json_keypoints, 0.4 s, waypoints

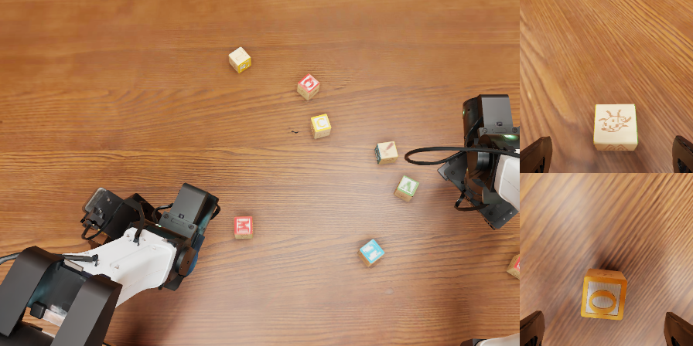R 291 -305 53, 15 -27 -95, -81 -59 4, 71. L 243 294 48, 40 72 -56, 86 -51 -3, 71. Camera 12 33 907, 35 2 -94, -1 -100 -2
{"right": {"points": [272.8, -273.0, 167.1, 327.5, -278.1, 51.0, 253.8, -332.0, 54.6]}, "left": {"points": [194.1, 206.9, 115.3, 282.1, 270.5, 46.8, 203.3, 316.9, 49.7]}}

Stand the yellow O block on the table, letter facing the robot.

{"right": {"points": [284.1, -285.8, 182.1, 315.6, -262.3, 59.8, 277.2, -345.1, 68.4]}, "left": {"points": [216.5, 243.9, 163.2, 288.7, 279.6, 62.9, 208.5, 325.6, 64.2]}}
